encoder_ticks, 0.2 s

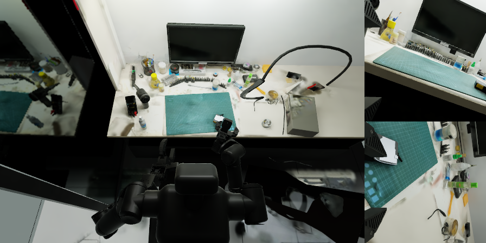R joints -4 -5 7 -128 -47 59 -66, 514 -239 63, 75 -33 -58, -41 -91 -1, 86. L joints 20 40 -36 -132 -46 39 11, 413 127 23, 97 -16 -16, -21 -37 -91, 108. Camera -98 38 1277, 46 1 -89, 2 -100 0
1998,1986,2122,594,1518,2716,1301,86,2275,2503,1642,544,1524,2492,2177,108

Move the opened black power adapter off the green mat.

1972,2007,2186,628,1522,2678,1243,87,2230,2487,1558,590,1404,2524,2154,107
